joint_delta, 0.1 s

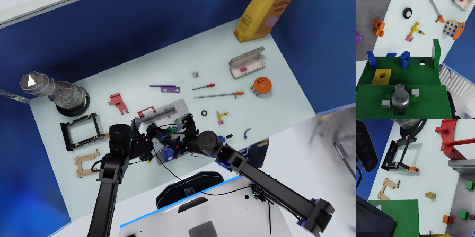R joints 33 82 57 -2 -19 44, 340 -18 209, 53 72 -45, 26 -64 -72, 28. L joints -26 105 96 -48 43 -66, 343 -9 216, 3 -79 -62, 42 -55 72, 68. Camera 284 -35 968, 14 -6 -99, -37 -93 0

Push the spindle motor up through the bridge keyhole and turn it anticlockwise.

R501492493494503498500 L504497496504485495459
